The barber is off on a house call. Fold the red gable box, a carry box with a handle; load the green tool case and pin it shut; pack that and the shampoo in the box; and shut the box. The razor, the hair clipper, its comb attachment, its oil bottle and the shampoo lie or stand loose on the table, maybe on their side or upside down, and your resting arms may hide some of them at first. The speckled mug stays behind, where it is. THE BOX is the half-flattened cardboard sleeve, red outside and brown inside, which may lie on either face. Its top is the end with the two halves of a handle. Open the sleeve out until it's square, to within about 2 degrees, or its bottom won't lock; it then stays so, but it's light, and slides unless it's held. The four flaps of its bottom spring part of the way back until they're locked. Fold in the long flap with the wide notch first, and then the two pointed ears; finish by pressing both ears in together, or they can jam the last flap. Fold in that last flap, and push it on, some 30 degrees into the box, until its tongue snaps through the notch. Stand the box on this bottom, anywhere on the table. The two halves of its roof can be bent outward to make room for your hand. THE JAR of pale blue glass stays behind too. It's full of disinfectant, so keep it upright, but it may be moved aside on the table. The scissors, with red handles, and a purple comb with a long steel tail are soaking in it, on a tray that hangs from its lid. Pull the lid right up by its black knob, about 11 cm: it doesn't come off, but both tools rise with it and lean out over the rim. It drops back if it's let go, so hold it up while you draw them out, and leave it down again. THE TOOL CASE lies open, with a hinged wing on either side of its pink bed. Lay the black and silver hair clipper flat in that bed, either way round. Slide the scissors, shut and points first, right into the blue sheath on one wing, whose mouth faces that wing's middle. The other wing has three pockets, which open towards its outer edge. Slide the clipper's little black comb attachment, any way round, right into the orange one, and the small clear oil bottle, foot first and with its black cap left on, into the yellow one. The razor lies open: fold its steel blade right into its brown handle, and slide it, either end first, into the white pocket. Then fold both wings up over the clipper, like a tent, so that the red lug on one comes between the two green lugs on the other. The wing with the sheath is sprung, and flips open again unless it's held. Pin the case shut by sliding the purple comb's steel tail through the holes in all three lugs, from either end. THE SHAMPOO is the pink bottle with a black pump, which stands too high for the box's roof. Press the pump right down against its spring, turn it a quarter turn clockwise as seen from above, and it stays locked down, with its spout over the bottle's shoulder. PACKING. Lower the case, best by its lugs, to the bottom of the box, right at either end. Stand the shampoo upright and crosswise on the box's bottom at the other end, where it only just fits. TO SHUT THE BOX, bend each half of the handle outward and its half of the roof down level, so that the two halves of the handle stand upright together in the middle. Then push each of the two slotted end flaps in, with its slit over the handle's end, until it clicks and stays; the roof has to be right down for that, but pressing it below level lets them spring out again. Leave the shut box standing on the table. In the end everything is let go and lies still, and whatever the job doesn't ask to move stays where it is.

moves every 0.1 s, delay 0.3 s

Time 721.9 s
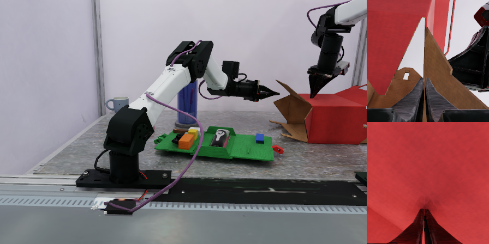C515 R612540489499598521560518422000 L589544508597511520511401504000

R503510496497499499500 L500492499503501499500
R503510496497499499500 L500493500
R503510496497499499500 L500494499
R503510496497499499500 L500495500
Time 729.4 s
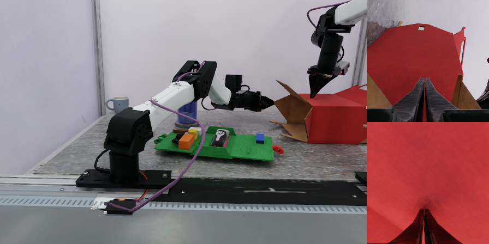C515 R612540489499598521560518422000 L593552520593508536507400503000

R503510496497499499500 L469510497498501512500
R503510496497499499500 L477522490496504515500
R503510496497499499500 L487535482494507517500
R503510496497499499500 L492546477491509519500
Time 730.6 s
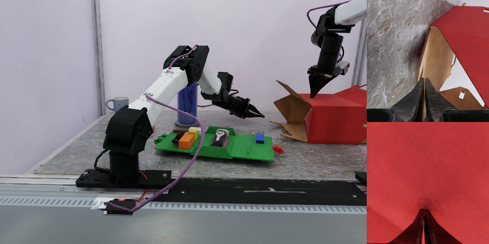C515 R612540489499598521560518422000 L580565514588538527538408508000

R503510496497499499500 L506526494495502504500
R503510496497499499500 L512526494495502504500
R503510496497499499500 L517526493495501504500
R503510496497499499500 L520525490495501504500
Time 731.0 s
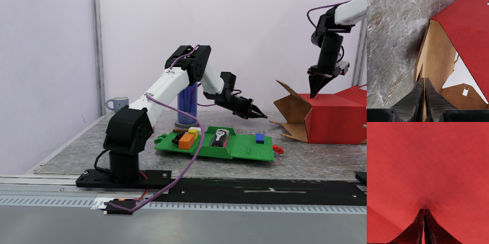C515 R612540489499598521560518422000 L581565513588538526538408507000

R503510496497499499500 L516516491495501503500
R504510496497499499500 L511509493495500503500
R503510496497499499500 L507503496495499503500
R503510496497499499500 L506501497495499503500
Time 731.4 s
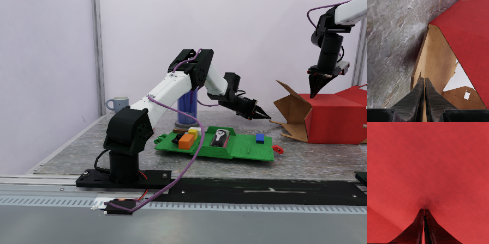C515 R612540489499598521560518422000 L586566512589539525539408505000

R503510496497499499500 L509497497495499502500
R503510496497499499500 L512494495495499502500
R503510496497499499500 L500498495502502502500
R503510496497499499500 L487503495509505502500
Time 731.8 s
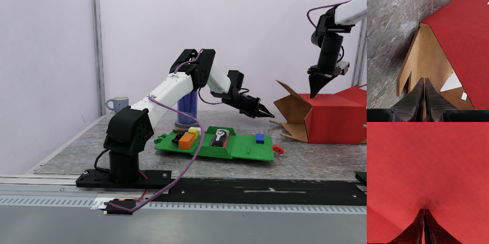C515 R612540489499598521560518422000 L588563512588540525540408506000

R503510496497499499500 L479505494516507503500
R503510496497499499500 L479495493522509502500
R503510496497499499500 L482478497528510499500
R503510496497499499500 L486466499531511497500
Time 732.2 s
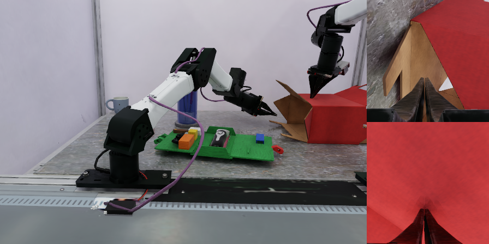C515 R612540489499598521560518422000 L588564510588541524542409503000

R503510496497499499500 L490465497532511497500
R503510496497499499500 L492469495532511498500
R503510496497499499500 L492475493531511499500
R503510496497499499500 L492479492530510500500
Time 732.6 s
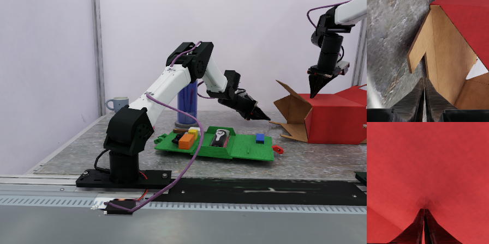C515 R612540489499598521560518422000 L582563508589537525542412479000

R503510496497499499500 L493480492530510500500
R503510496497499499500 L494479492530509500500
R503510496497499499500 L496478493531509501500
R503510496497499499500 L498478492531509501500
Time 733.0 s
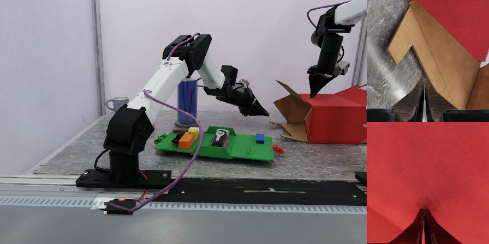C515 R612540489499598521560518422000 L580559506592531525540421454000

R503510496497499499500 L501479491531509501500
R503510496497499499500 L502481491531508502500
R503510496497499499500 L504484489531508502500
R503510496497499499500 L507485487531508503500
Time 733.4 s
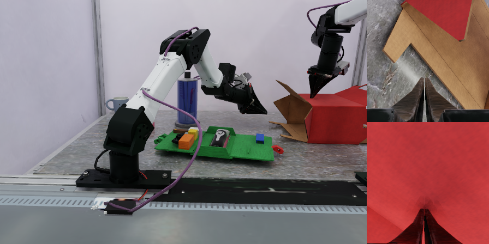C515 R612540489499598521560518422000 L578556505593526526537436432000

R503510496497499499500 L509485487531507503500
R503510496497499499500 L509484488530506503500
R503510496497499499500 L506485493523504502500
R503510496497499499500 L504485494522503502500
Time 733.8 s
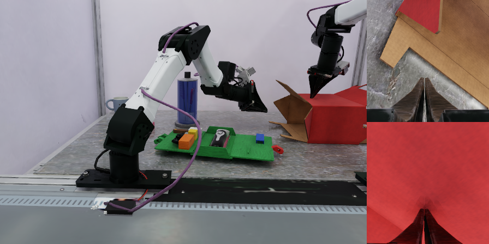C515 R612540489499598521560518422000 L579554502594521525532457416000

R503510496497499499500 L503487495521503502500
R503510496497499499500 L502490494519503502500
R503510496497499499500 L504489492520503502500
R503510496497499499500 L505489491521503502500
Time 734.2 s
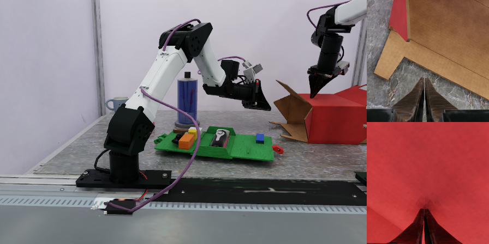C515 R612540489499598521560518422000 L581551500595518524529474408000

R503510496497499499500 L504489491519503502500
R503510496497499499500 L504489494515502501500
R503510496497499499500 L502490497510501500500
R503510496497499499500 L500492498506500499500
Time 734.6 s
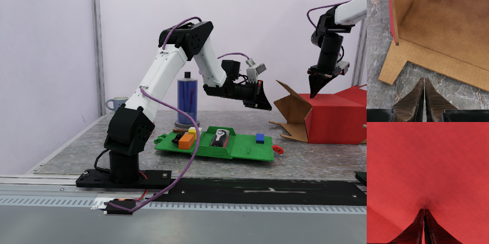C515 R612540489499598521560518422000 L582550498596516524525493403000

R503510496497499499500 L500494497503500500500
R503510496497499499500 L499495497
R503510496497499499500 L499496496
R503510496497499499500 L500496497
